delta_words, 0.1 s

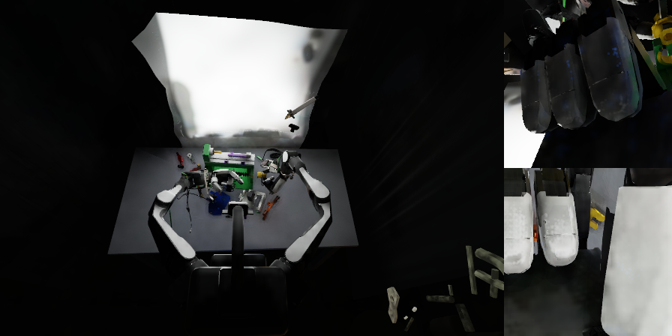R 98 1234 681, -29 66 69, 4 -71 70, 21, tips 40 97 68, 43 50 73, 26 76 4, 40 74 -8, 53 73 -26. L -69 1108 548, 49 -78 -39, 83 28 49, 89, tips 30 -133 73, 31 -17 78, 20 -73 12, 33 -72 -2, 47 -71 -16. Camera 1301, 2 86 51, 100 -2 0

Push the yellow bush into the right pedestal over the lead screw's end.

R left 6 up 1 away 1 tipnear 2 tipleft 1 close 21t500500500i500500500 L right 0 tipaway 0 open 4t500500500
